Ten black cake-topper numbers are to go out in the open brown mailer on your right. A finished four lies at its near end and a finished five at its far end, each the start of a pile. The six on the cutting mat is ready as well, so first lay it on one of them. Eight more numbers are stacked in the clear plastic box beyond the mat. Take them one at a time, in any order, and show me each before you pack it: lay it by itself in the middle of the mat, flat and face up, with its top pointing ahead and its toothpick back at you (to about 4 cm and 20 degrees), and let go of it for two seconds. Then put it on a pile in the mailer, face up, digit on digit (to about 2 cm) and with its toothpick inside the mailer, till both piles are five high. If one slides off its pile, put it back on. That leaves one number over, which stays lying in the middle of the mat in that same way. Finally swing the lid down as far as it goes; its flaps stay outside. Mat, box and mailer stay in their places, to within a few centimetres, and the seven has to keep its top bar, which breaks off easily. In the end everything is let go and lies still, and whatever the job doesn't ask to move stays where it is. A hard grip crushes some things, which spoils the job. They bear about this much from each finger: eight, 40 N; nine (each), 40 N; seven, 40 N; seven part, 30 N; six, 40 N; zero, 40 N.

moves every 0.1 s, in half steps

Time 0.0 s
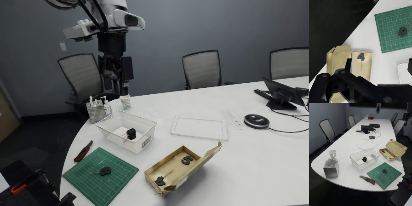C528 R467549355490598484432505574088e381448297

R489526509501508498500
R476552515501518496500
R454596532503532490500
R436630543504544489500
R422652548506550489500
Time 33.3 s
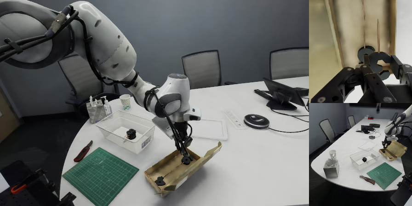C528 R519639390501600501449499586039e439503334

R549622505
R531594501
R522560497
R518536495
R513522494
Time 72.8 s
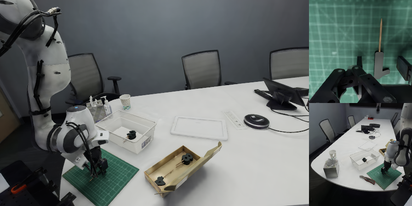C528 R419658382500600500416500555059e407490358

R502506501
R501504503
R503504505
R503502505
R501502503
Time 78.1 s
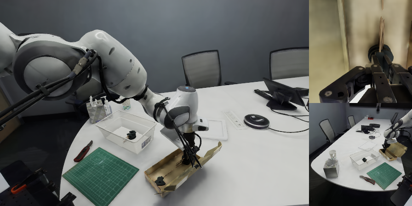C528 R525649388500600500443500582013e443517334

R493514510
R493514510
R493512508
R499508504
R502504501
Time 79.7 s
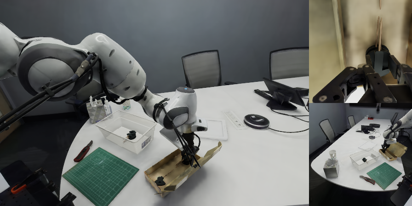C528 R524651389500600500443500582034e442517336

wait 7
R496468501
R495436503
R468396521500496500507
R437366541499490502507
R391372566499482504514
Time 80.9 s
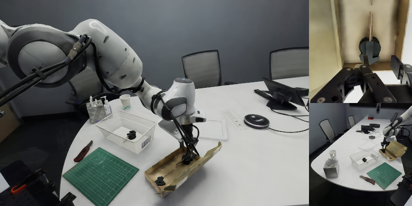C528 R522640394501600501441500580042e440510337

R357388580497478503509
R339412585497476503514
R335430584496476501508
R339446583496476499510
R347456585497478497500
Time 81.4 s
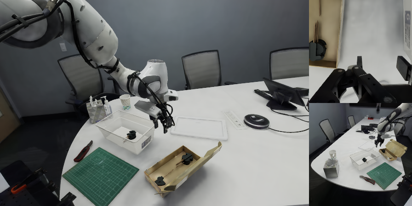C528 R493626414498600500428498569061e428493343

R352468589499478496500
R357478593499480496500
R361498594500480494500
R364512597502482494500
R378544591502486494500
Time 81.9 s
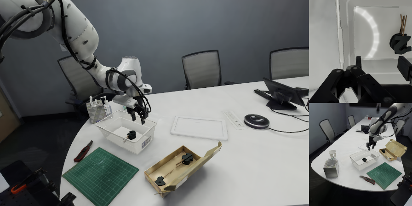C528 R464625433498600499418499557062e418490351

R395574586502490494500
R431586566502496494500
R462586553504500495500
R496558539504502495500
R518532529504502493500
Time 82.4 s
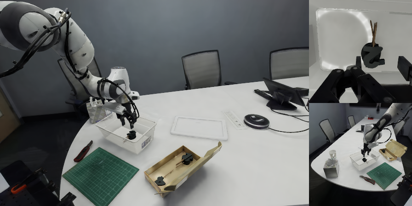C528 R448638441497600498416498554062e414497359

R526510523502502492500
R522500522502502492500
R519498519502502492500
R515500518502502494500
R510502514
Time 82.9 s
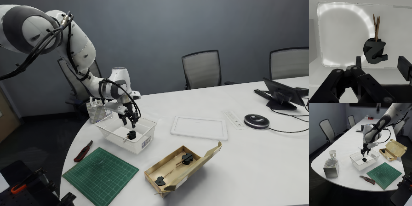C528 R450638443499600499416499554062e414499359

R508504509
R505504506
R501504503
hold
hold
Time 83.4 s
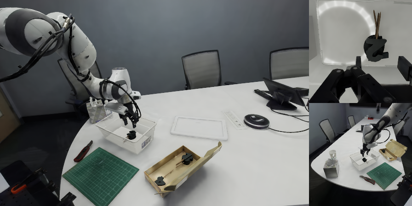C528 R451639444500600500416500555062e414501360

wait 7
R501514503500508500500
R504532508500516500500
R506552513500524500494
R507566519502528501494
R505566518502520501500
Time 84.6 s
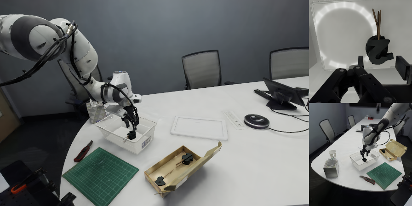C528 R452645444501600499422501563056e414505362

R503560518501512503500
R501544515501508503500
R502530513
R501518511
R499510510
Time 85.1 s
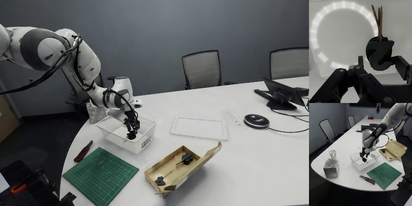C528 R452652445501600499424501566056e414511363

R498506508
R498504508
R496504505
R496504505
R497504503
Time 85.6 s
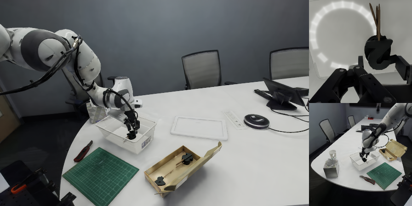C528 R452652446500600500425501567056e414512364

R499504502
hold
hold
hold
hold
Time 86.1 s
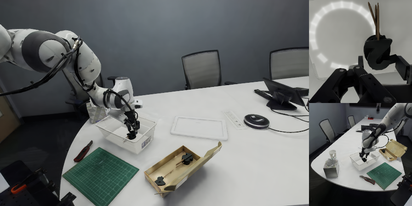C528 R452652447500600500426500567056e414512364

hold
R499498497500498500460
R499498497500498500460
R499498497500498500460
R499498497500500500460
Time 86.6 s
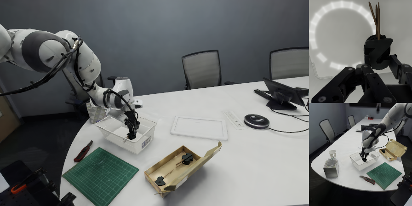C528 R452652447500600500425500566037e414512364

R499498497500500500463
R499498497500500500463
R499498497500500500463
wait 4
R499468497
R499438497
R497386495
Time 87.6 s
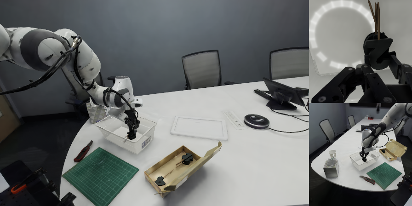C528 R453649448501600501425500566037e413509363

R494344492
R473334452
R450342415495496503490
R424394364494494505490
R405442329494492505490
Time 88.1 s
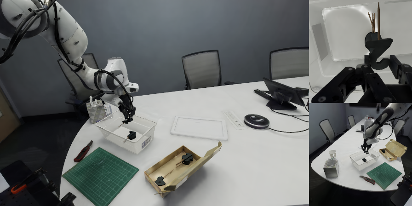C528 R449625440502600500424501565037e409488356

R400476313499492504490
R399492310501492503490
R400494313502490501490
R405490318502490501490
R414514334503490499490
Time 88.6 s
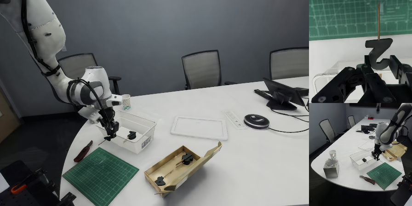C528 R432628407499600498422500562037e405473345

R424540350503490497490
R442586385503492497490
R457622419503496497490
R472632462
R484636491
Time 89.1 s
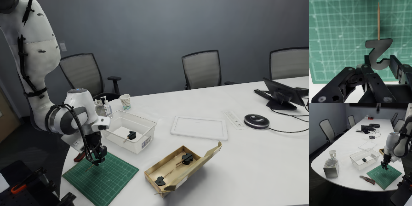C528 R422644385499600498420501560037e405477349

R494610511
R503584524
R507554532
R509536532
R505520529
